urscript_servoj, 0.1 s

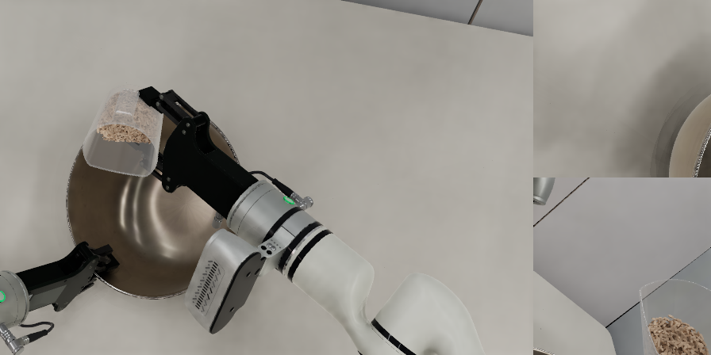R joints 46 121 42 51 -157 -18 -35, 428 183 211, 49 86 -14, 57 -20 79, 51. L joints 15 -112 89 97 124 63 -217, 302 224 57, 49 -42 -76, 63 -43 64, 7. Camera 167 6 921, 31 7 -95, 21 -98 0
servoj([0.7974, 2.1120, 0.7278, 0.8948, -2.7341, -0.3222, -0.6121]) # right
rq_move(38) # right
servoj([0.2668, -1.9550, 1.5476, 1.7003, 2.1580, 1.0930, -3.7957]) # left
rq_move(226) # left

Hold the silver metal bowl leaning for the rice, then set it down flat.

servoj([0.7688, 2.1366, 0.7857, 0.8889, -2.9148, -0.3163, -0.9380]) # right
rq_move(99) # right
rq_move(255) # left
